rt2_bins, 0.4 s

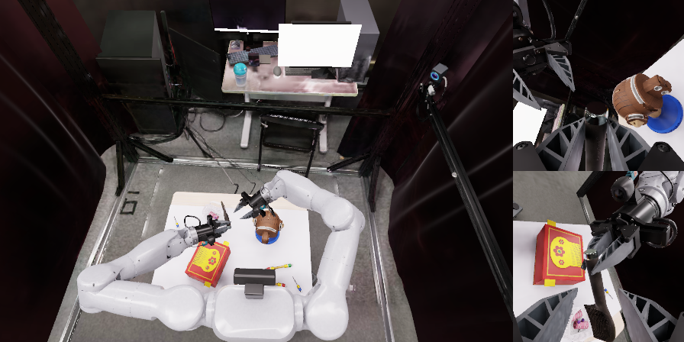R 399 88 385, -31 76 -57, 37 65 66, 39. L 372 133 343, 47 -83 -29, -55 -1 -83, 19. Camera -105 -16 1518, 54 3 -84, 4 -100 -1

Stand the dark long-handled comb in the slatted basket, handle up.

0 128 127 127 127 128 128 126 160 141 130 119 170 163 255
